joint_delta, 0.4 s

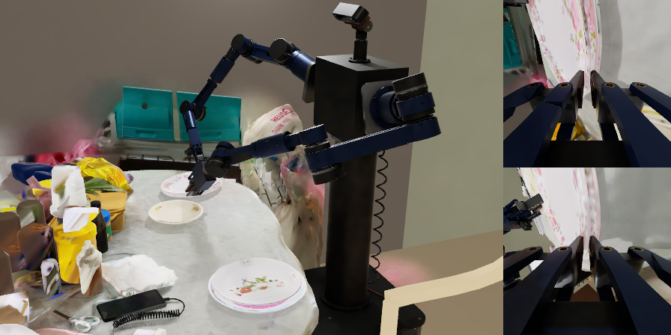R joints 125 -15 72 1 69 -43, 368 -456 39, 1 81 -59, -17 -58 -80, 7. L joints 12 111 -22 55 -25 -39, 474 -245 40, 20 -70 -68, -6 69 -72, 9. Camera 935 1678 851, -32 -88 -34, -94 34 0

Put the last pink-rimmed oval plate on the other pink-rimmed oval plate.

R501505505500500498515 L496496491507505492515
